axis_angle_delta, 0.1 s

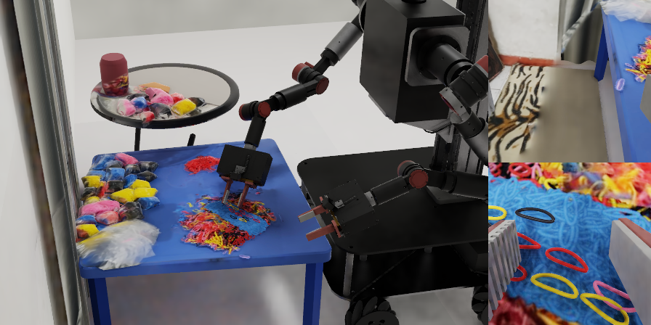R 525 101 41, 43 60 -67, 81 -58 0, 42. L 390 397 141, 93 -1 -37, -1 -100 1, 70. Camera 810 1720 1118, -17 -85 -50, -98 19 0

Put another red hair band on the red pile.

right position: 0.1 0.1 -0.2; rotation: 0.70 -0.68 0.23 0.8; gripper: 4.2
left position: 0.0 0.0 0.0; rotation: -0.84 0.48 0.25 0.1
